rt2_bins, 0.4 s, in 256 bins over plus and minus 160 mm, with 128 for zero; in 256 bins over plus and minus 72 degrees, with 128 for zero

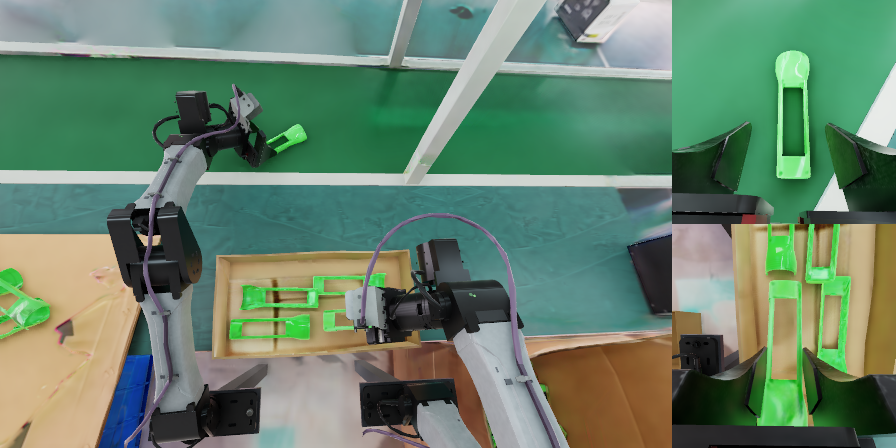R 169 -112 114, -3 69 -72, 100 1 -2, 39. L 633 122 37, 51 -75 -41, -82 -57 0, 87. Camera 148 -3 701, 35 -8 -93, -3 -100 8

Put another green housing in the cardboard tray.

0 121 125 88 126 131 129 255 128 125 113 128 129 127 0
